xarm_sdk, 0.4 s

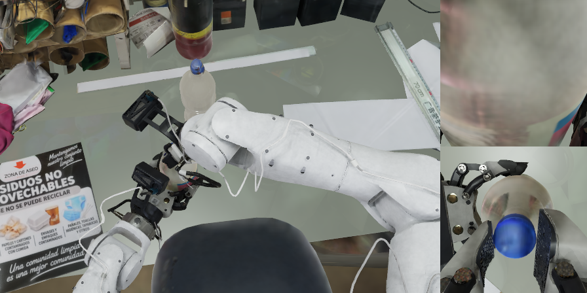R 482 42 240, 33 34 -88, 71 -70 -1, 28. L 488 32 108, 76 -64 -10, -64 -77 0, 87. Camera 60 10 1230, 38 -6 -92, -14 -99 0
right.set_servo_cartesian([482.0, 42.2, 239.6, -179.6, -28.3, 45.0])
right.set_gripper_position(199)
left.set_servo_cartesian([487.8, 32.2, 107.9, -178.0, -84.3, -42.0])
left.set_gripper_position(614)

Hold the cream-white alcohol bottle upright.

right.set_servo_cartesian([481.8, 40.3, 228.1, -179.7, -28.2, 45.0])
right.set_gripper_position(0)
left.set_servo_cartesian([488.2, 33.0, 107.9, -178.2, -84.2, -41.8])
left.set_gripper_position(327)
